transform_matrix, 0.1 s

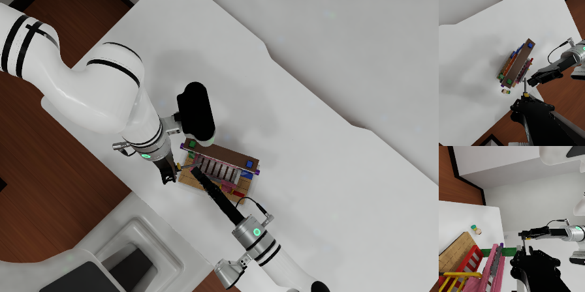R 302 34 224, 9 99 -12, 9 11 99, 15. L 272 80 224, -14 -18 -97, -55 -80 23, 13. Camera 319 -14 843, 9 9 -99, 68 -73 0
right matrix: -0.992 0.094 0.087 0.302 0.097 0.114 0.989 0.034 0.083 0.989 -0.122 0.224; gripper: 0.015
left matrix: 0.822 -0.553 -0.137 0.272 -0.569 -0.802 -0.180 0.080 -0.010 0.226 -0.974 0.224; gripper: 0.013

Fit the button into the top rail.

right matrix: -0.985 0.088 0.147 0.303 0.156 0.105 0.982 -0.001 0.071 0.991 -0.117 0.225; gripper: 0.018
left matrix: 0.877 -0.465 -0.120 0.271 -0.480 -0.862 -0.163 0.072 -0.028 0.201 -0.979 0.221; gripper: 0.000
